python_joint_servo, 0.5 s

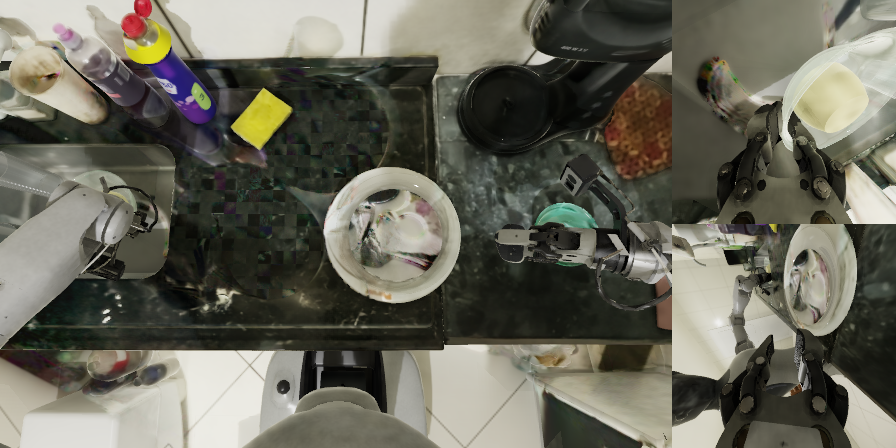R joints -1 0 10 -105 67 12 67, 362 -242 322, 16 90 -41, -8 -40 -91, 29. L joints 163 25 -146 -90 -167 -11 66, 428 492 93, 11 34 -93, 31 88 36, 6. Camera 294 0 857, 17 3 -99, 1 -100 -3
right.servo_j([-0.012, -0.003, 0.171, -1.838, 1.169, 0.204, 1.166])
right.gripper.move(0.029)
left.servo_j([2.840, 0.437, -2.555, -1.571, -2.919, -0.189, 1.146])
left.gripper.move(0.006)

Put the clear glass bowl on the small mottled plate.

left.servo_j([2.638, 0.188, -2.555, -1.868, -2.717, 0.128, 1.218])
left.gripper.move(0.000)
